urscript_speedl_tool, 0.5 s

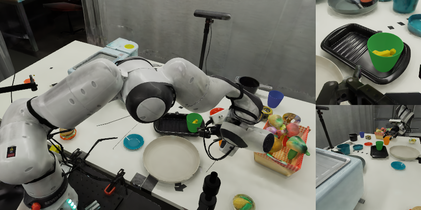R 217 788 790, -44 50 75, 86 1 51, 87. Camera 891, 0 64 76, 100 0 0

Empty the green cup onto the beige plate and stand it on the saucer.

speedl(in_tool([0.001, 0.003, 0.066, 0.00, 0.00, 0.00]), a=5)
rq_move(0)
